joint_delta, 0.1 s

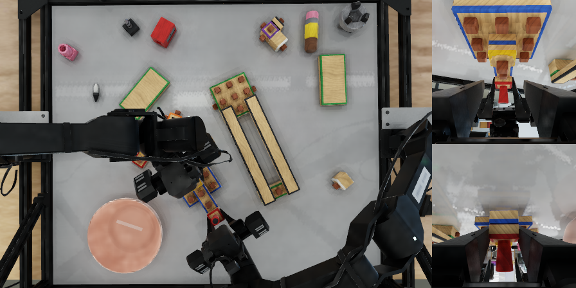R joints 36 144 120 -69 45 94, -173 -1 58, 60 37 -71, -54 84 -1, 31. L joints 3 106 64 -23 36 52, -85 53 96, -58 -37 -73, 53 -85 2, 44. Camera -5 -6 716, 1 1 -100, -1 -100 -1

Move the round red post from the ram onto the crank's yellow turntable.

R500500500500500500469 L475515551448461487501
